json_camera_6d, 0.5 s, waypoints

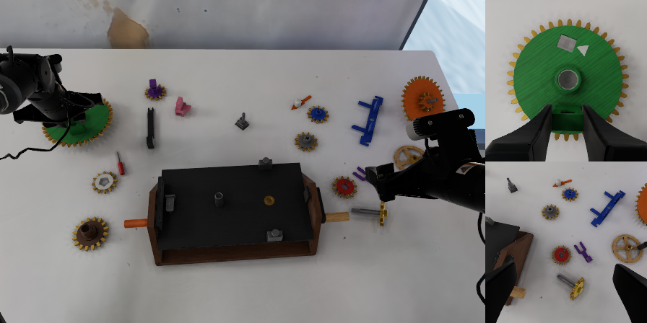R 258 8 565, -20 -15 97, 96 -21 16, 100. L -371 -91 758, -13 22 97, 95 -26 19, 30. Camera 683, 2 -52 -85
{"right": {"position": [0.258, 0.008, 0.565], "rotation": [-0.181, -0.966, -0.182, 0.963, -0.212, 0.164], "gripper": 0.100}, "left": {"position": [-0.371, -0.091, 0.758], "rotation": [-0.288, -0.942, 0.173, 0.948, -0.255, 0.190], "gripper": 0.030}}

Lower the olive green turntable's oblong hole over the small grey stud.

{"right": {"position": [0.257, 0.008, 0.565], "rotation": [-0.183, -0.966, -0.183, 0.963, -0.213, 0.162], "gripper": 0.100}, "left": {"position": [-0.306, -0.115, 0.748], "rotation": [-0.171, -0.971, 0.165, 0.981, -0.153, 0.117], "gripper": 0.020}}
